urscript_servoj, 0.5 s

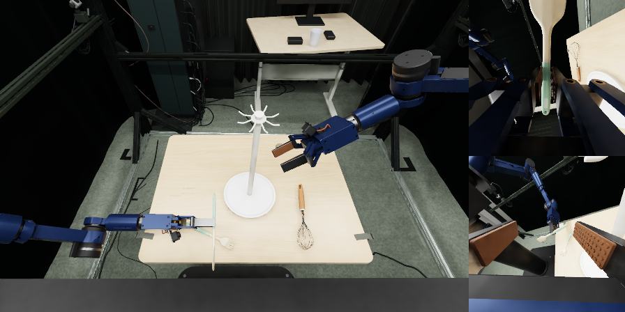R joints -10 31 -94 -7 -55 109, 361 -102 373, -27 88 -38, 88 7 -46, 75. L joints 60 57 -78 -25 -57 96, 283 74 185, 0 -100 -1, 31 1 -95, 12. Torso joints 23. Base. Camera 24 1 803, 64 0 -77, 0 -100 -1
servoj([-0.1789, 0.5375, -1.6488, -0.1234, -0.9674, 1.8971]) # right
rq_move(0) # right
servoj([1.0472, 0.9895, -1.3533, -0.4290, -0.9886, 1.6777]) # left
rq_move(215) # left
set_torso([0.023])
set_base([0.000, 0.000, 0.0000])

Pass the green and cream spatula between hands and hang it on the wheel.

servoj([-0.5720, 0.9636, -1.2950, 0.3018, -0.9510, 1.7678]) # right
rq_move(255) # left
set_base([0.000, 0.000, 0.0009])
